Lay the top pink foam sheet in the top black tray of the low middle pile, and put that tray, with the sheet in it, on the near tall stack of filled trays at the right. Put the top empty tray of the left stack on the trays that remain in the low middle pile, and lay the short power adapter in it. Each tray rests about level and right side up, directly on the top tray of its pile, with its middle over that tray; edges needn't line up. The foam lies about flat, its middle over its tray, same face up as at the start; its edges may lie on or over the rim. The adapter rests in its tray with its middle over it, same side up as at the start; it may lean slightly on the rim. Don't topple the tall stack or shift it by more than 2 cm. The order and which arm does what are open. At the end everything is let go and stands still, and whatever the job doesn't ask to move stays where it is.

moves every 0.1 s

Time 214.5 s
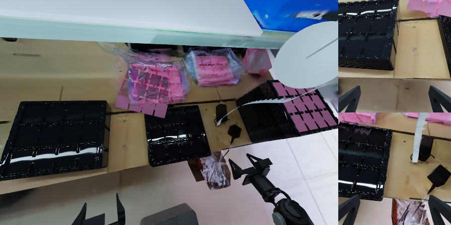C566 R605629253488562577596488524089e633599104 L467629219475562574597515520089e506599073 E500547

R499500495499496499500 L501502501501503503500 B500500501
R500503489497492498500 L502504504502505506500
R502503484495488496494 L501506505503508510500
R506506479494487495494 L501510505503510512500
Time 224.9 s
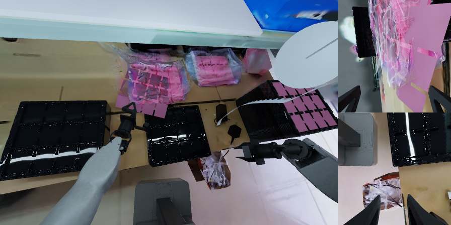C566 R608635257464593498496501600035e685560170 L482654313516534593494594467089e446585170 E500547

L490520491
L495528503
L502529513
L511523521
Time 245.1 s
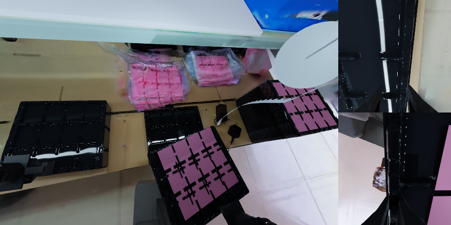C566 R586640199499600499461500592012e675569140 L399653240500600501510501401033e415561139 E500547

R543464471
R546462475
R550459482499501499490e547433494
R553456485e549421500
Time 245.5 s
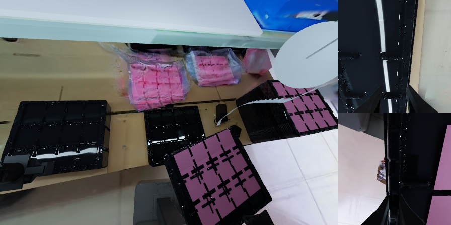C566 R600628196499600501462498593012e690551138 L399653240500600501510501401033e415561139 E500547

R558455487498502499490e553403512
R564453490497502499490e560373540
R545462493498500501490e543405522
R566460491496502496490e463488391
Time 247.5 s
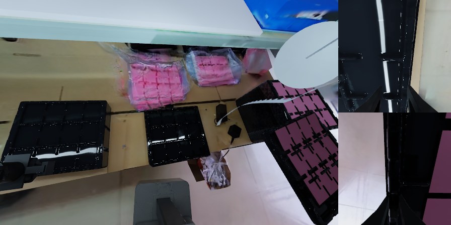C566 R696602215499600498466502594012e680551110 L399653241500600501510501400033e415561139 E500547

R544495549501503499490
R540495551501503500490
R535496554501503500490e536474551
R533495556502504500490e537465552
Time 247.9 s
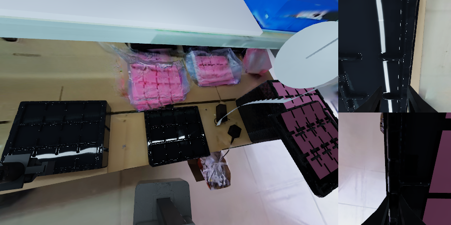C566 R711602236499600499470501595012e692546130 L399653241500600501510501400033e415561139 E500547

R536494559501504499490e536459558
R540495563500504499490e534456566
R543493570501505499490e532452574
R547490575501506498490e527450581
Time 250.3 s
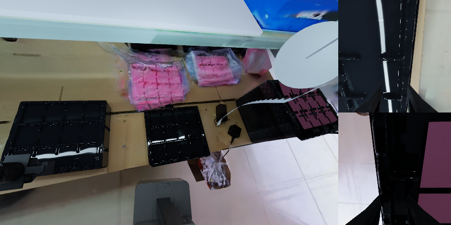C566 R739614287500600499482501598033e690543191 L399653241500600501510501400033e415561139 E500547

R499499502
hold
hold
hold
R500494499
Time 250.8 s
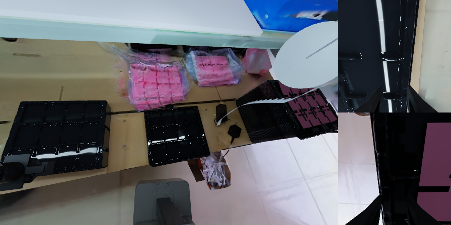C566 R738613288500600500481500598033e690543191 L399653241500600501510501400033e415561139 E500547

R500487499
R501477499
R502471499
R503474498
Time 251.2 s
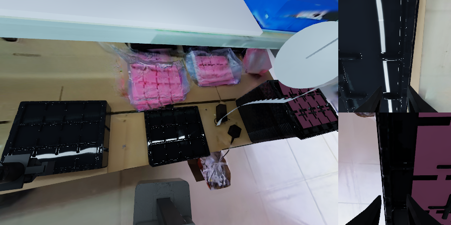C566 R738605288499600501481499598033e692540190 L399653241500600501510501400033e415561139 E500547

R502480498
R501491497
R500498498e504493499
R499502498e503495499
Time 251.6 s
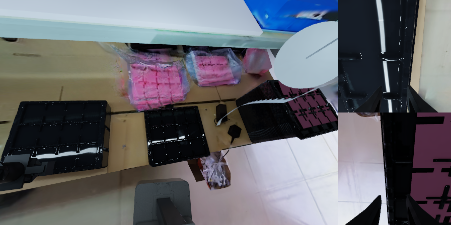C566 R738602287499600500481500598033e694538189 L399653241500600501510501400033e415561139 E500547

hold
R502497500
R502497500
hold
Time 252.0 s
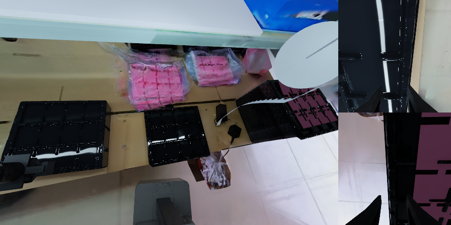C566 R739602286500600499481501598033e694537188 L399653241500600501510501400033e415561139 E500547

hold
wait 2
L502501494
L504502489499500500500
L506511487
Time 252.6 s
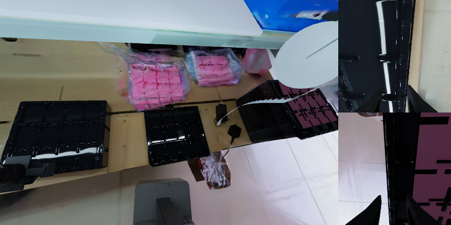C566 R739602287500600500481500598033e694537188 L400653239500600501509501400033e415561138 E500547

L504517489
L503517494
L502516497
L501512501
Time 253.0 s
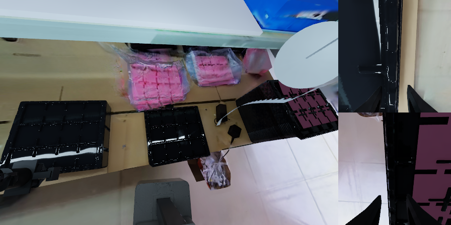C566 R738602287500600500481500598033e694537188 L401660236500600499510499400033e416563137 E500547

L500510503
L500506503501500500467
L501504501501500500467
L501502497499500500481
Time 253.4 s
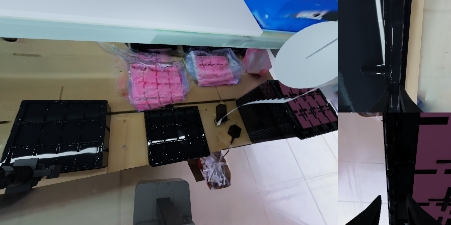C566 R738602287500600500481500598033e694537188 L400660238500600501509501400012e417564138 E500547

L501502496499500500488
L502501497499500500488
L502501497499500500488
L501497497
L501493497
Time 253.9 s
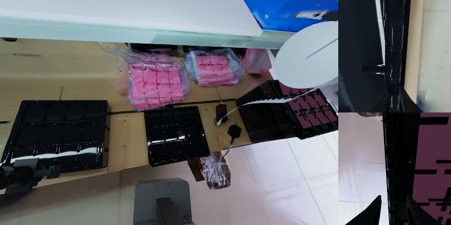C566 R738602287500600500481500598033e694537188 L401660237499600500510500400012e417564138 E500547

L501488497
L500484498
L499479501
L499476503
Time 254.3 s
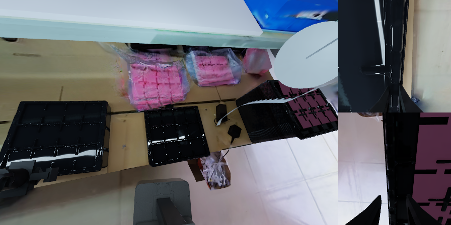C566 R738602287500600500481500598033e694537188 L401655235500600498509498400012e415561136 E500547

L499479503
L499483502
L500490502
L500495502
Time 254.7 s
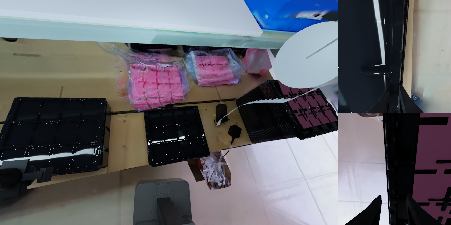C566 R738602287500600500481500598033e694537188 L401649236499600499509499400012e413559135 E500547

L500498501
hold
L501498501
L501498502
L500498502
L500498502
hold
L500498501
R493502495500501503500 L507499500
R487504490501501506500 L514499500
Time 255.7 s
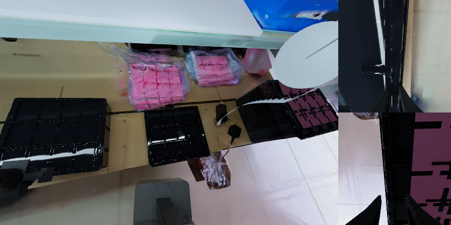C566 R736601287496600502482498598033e695537187 L402649236499600499510499400012e413559135 E500547

R480506481501501510500 L527499500
R475512472500501512500 L535500499
R468515466500502515500 L545500499
R462517463500502518500e515481460 L551501498500500499490
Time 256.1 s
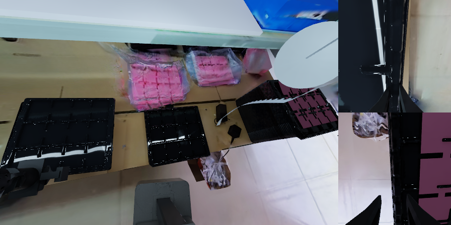C566 R727603280480598504485493599033e698535179 L416648236499600499510499401012e415561133 E500547

R454517459502502521500e517475456 L556500499
R458515459501502520500e515475459 L559500499501499499490
R459513462501502519500e513476463 L537498502
R451516459501504522500e512476461 L537498503e506507503
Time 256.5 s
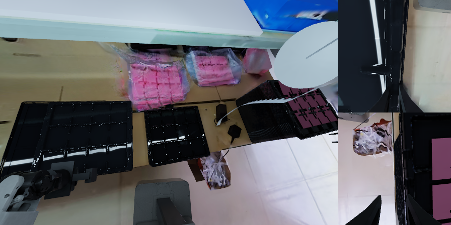C566 R719606274467594506487490599033e701532171 L435649235501600498511498401012e420566132 E500547

R445520456502506525500e511477459 L543498503e508509506
R443522458502508525505e508482459 L556495504
R448521462501509523505e506486464 L540496505
R445523463501511524500e503492462 L539498504501499499490
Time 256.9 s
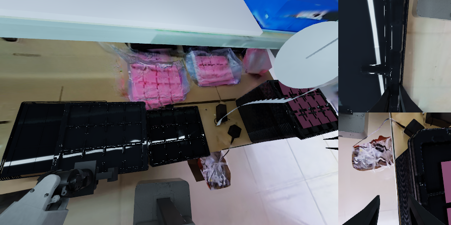C566 R711609267455589509493487599036e703529164 L452649235501600499511499401012e424570134 E500547

R452520467501510521500e502495467 L521498503
R450523470501515521505e498503464 L534496507
R449527473500519522500e494511461 L549498505
R449530477500524522507e490520459 L561499505
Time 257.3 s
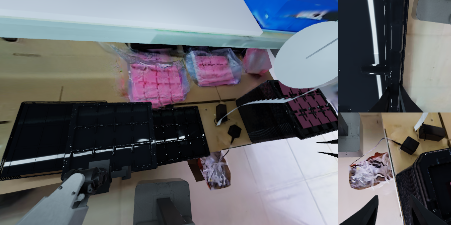C566 R699612263441579518508484598041e703530156 L466649235499600498513498401012e429575137 E500547

R450534479499526520505e487526458 L565499506502500499490
R456535481498526518508e484529460 L561499510
R463533485497524515506e483529465 L559498512502499499490
R472529490497520510508 L560498513
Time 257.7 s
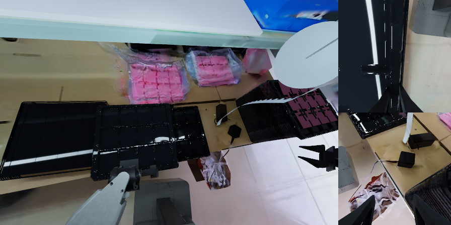C566 R685623258435566536542492590050e698539143 L491650237500600498513498401012e440583143 E500547

R478521500498518507506 L559499512501499499490
R481513507499518507509 L560500513
R481513507499518507506 L561501513501499499490
R482516506498518506509 L561501513
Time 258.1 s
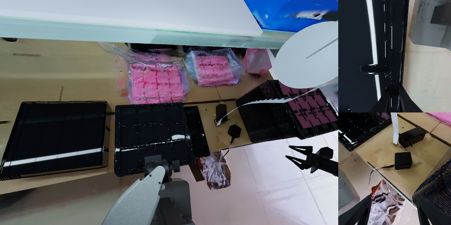C566 R679629260441562551565498576060e693547137 L513652240500600498514498401012e453590151 E500547

R481517505498518506506 L562500513502499500490
R481516506498518506509 L561500513e556518512
R481515508498518507506 L561500512e562517508
R481516508498518507509 L562508511501499498490e565515504
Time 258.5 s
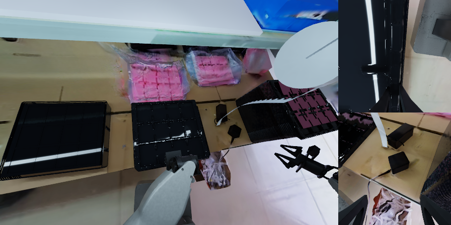C566 R673636263452560563582507556070e685556131 L533653245499600500516500401012e471596157 E500547

R482516508498519506506 L564517506e566511503
R480515508498519506508 L547528503e557508496
R479515508498518506506 L529534503e547505491
R479515509498518505508 L513536500
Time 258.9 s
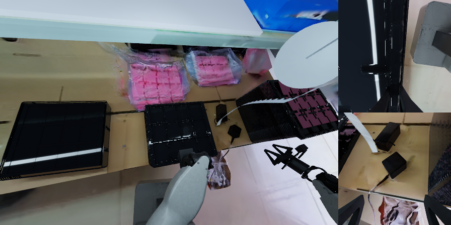C566 R667642266466561572594514532079e674567127 L548663248501600501516500401012e490599156 E500547

R480515511498519504505e459534495 L503536496
R479514512497519503506e456534498 L500528497e522500490
R477515512497519503500 L501520498e524500490
R476513514497519502505 L507513500
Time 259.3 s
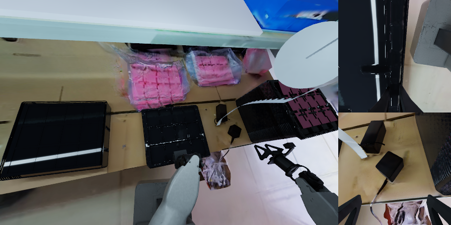C566 R661648269483564575598517508085e661577126 L545674247499600499517499401012e496599153 E500547

R477514514496518501500 L511511498
R476513515495518500500 L505506500
R476511517495518499500 L502502501e511499496
R476510518495517497500 L502499500500500500522e511499496
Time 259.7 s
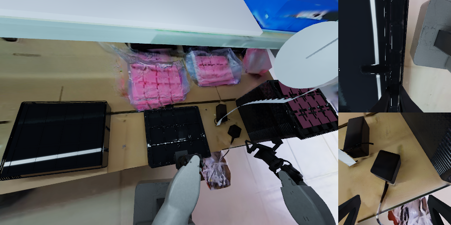C566 R654655274508570571597513477087e641589131 L546677247500600499516499401013e499599153 E500547

R475510519494516497500 L505499500500500500522
R477511518494516497500 L506499498500500500519
R478511518494517497500 L503500498
R481509515495514497500 L501493498
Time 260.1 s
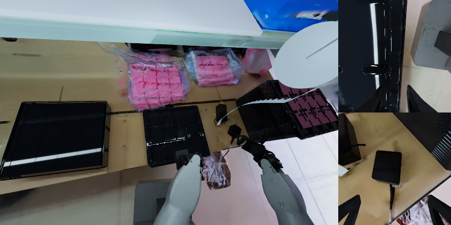C566 R648659279526575561590504457087e624596140 L547676248500600500517500401032e501599152 E500547

R481508514496510498500 L501486498
R489504508498505499500 L501476499e501500495
R498501503 L499470499e500500494
R503499500 L489469493500500498500
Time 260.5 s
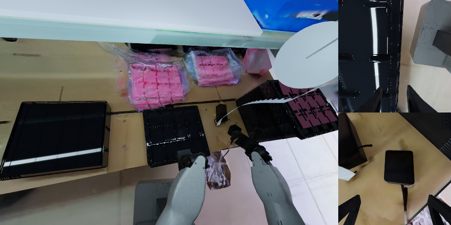C566 R641661283531576556586502449087e614598147 L547668248500600500517500401032e501599151 E500547

R503500498 L479469489500499497500
R502500499 L462473482500499497500
R501500499 L453476477500498497500e471497465
R501500499 L453476474500498497500e471494462
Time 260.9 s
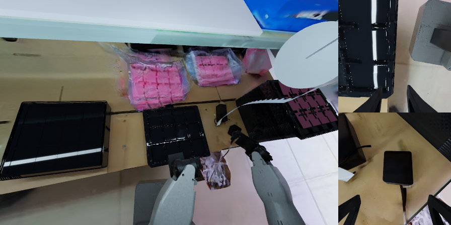C566 R642660283532576556586502449087e614598147 L533654242505600502520501402032e490598141 E500547

R501501498 L457476472500498496500
R501501498 L462476474500499495500
R502500499 L462477476500499496500
L464481480500499498500
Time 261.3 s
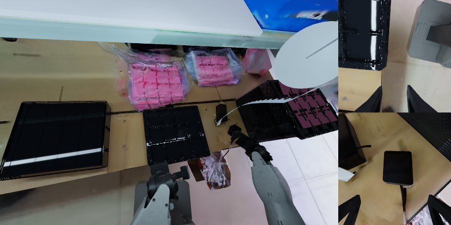C566 R642660283532576556586502449087e614598147 L517644234511599504523501403032e480595128 E500547

L472484481500500498500e468489482
L480488485500500498500e471491488
L482491489499500499500
L488496495
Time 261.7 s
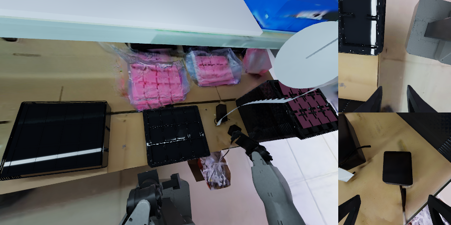C566 R642660283532576556586502449087e614598147 L508639229513599504524501403032e470592123 E500547

L498499497
L504500497
L503500498
hold
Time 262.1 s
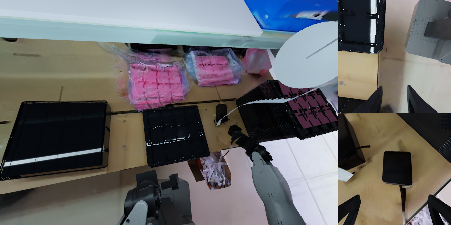C566 R642660283532576556586501449087e615598147 L508639228513599503524500403032e470592123 E500547

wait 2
R503505503
R505511507
R509518514
R511520520
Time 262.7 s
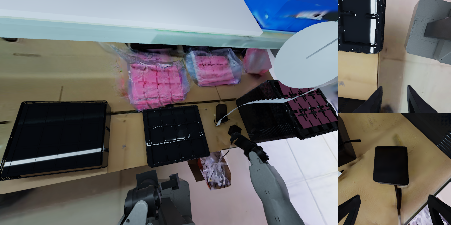C566 R645668284533577554586500448087e616598150 L508639228513599503524500403032e470592123 E500547

R513518526
R513520525
R510520522
R509518519
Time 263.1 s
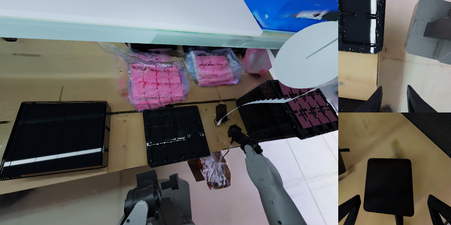C566 R650676291533577555586500448087e618598160 L508639228513599503524500403032e470592123 E500547

R506513516
R506511515
R503506510501499501460
R501502507501499501460
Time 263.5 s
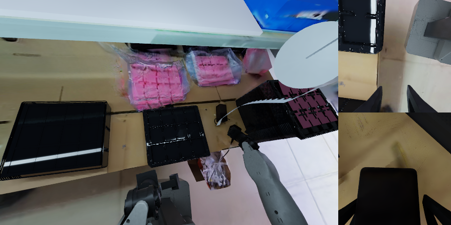C566 R652681295532577555586501449067e619598166 L508639228513599503524500403032e470592123 E500547

R500498505501500500460
R501498503500500499460
R500498502500500500460
R500498502500500500460
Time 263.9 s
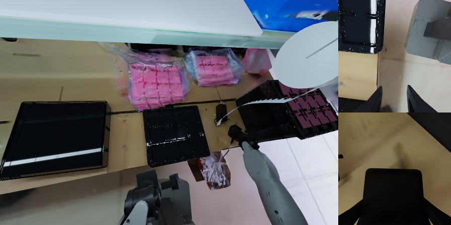C566 R651681296532577556586501449060e619598165 L508639228513599503524500403032e470592123 E500547

R499492501
R498486499
R496477498
R495470499
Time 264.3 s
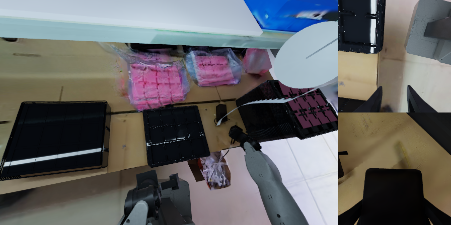C566 R650677293531578554586500450060e619598163 L508639228513599503524500403032e470592123 E500547

R496473499
R496476502503500500490
R497483505503500500490
R499489506
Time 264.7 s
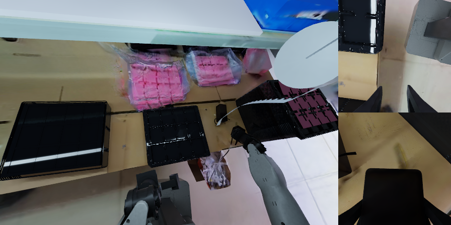C566 R649671291531578554587500450060e619598158 L508639228513599503524500403032e470592123 E500547

R500493505
R500493506
R500494505
R500495505
R500495505
R500494505
R500494505
R500495505
R500495505
R499495505
R500495505
R500494505
R500495504
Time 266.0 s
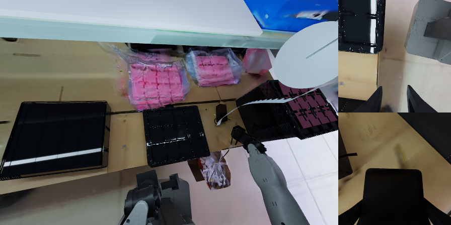C566 R649671292531578555586500450060e619598158 L508639228513599503524500403032e470592123 E500547

R500496504
R500497503
R500497503
R500497503
R500497503
R500497503
R500497502
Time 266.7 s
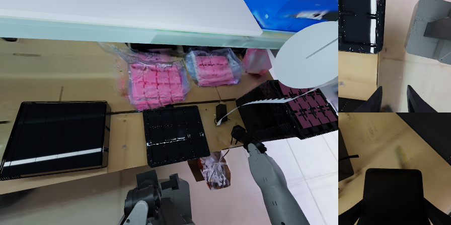C566 R649670292531577555586501450060e619598158 L508639228513599503524500403032e470592123 E500547

R500498501
hold
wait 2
R494498498500496500490
R487495496500492500490
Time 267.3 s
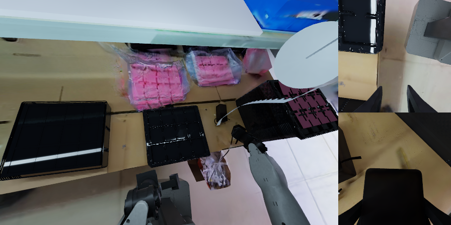C566 R648669293530577557588501452060e620598157 L508639228513599503524500403032e470592123 E500547

R480492492500487500490
R476492489499483499490
R474491487499481499490
R475490486499482499490
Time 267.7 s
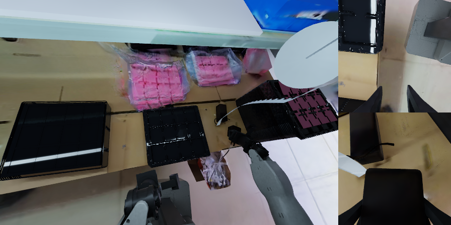C566 R635665289515577562596502474060e627597151 L508639228513599503524500403032e470592123 E500547

R473489488500483499490
R469489490500482499490
R459491493499483499490
R453492495499485499490
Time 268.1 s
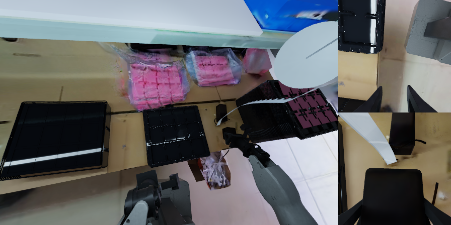C566 R622660286501577564600501497060e634594147 L508639228513599503524500403032e470592123 E500547

R447494500500488500490
R443496503500490500490
R443497507500494500490
R442496510501496501490
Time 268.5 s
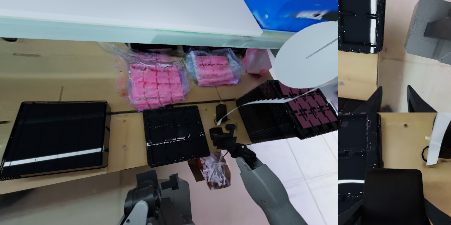C566 R602660285494578563600501509060e631595148 L508639228513599503524500403032e470592123 E500547

R442497512501497501490
R441499511
R441501510500498500490
R440500510500497501490e472504518
